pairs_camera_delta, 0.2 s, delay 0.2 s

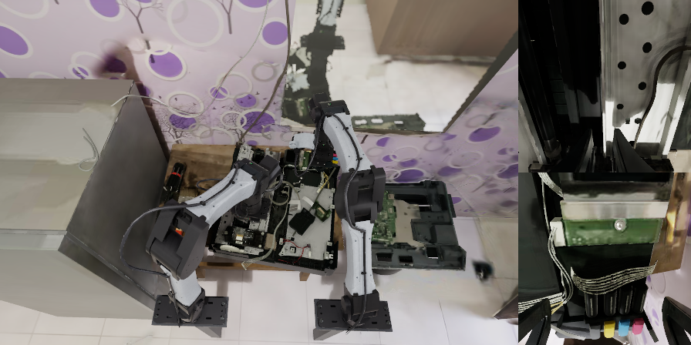R 206 -49 1035, 10 46 88, 16 -88 44, 85. L -27 142 943, -4 56 83, 98 17 -7, 17. Camera 965, -1 -53 -84

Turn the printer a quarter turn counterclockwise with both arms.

R: position x=-8 y=-15 z=-36 rotation rx=+7.2 ry=-0.9 rz=+0.5 grip=+13 | L: position x=+3 y=-25 z=-44 rotation rx=+7.4 ry=+0.9 rz=-1.2 grip=+42
